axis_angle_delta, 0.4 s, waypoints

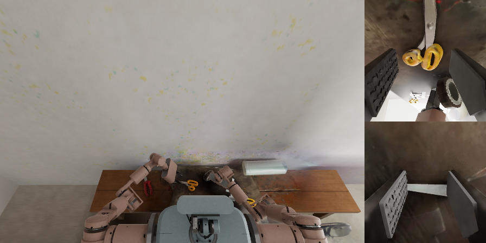R 467 -208 16, 29 -20 -94, -55 -83 0, 38. L 467 109 90, -8 -49 -87, 99 -15 0, 51. Camera -114 49 1408, 66 2 -75, 0 -100 -3

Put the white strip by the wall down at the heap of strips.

right position: 0.0 0.0 0.5; rotation: -0.51 0.24 -0.83 0.8; gripper: 3.3
left position: 0.0 0.0 0.0; rotation: 0.11 0.21 0.97 0.5; gripper: 5.1
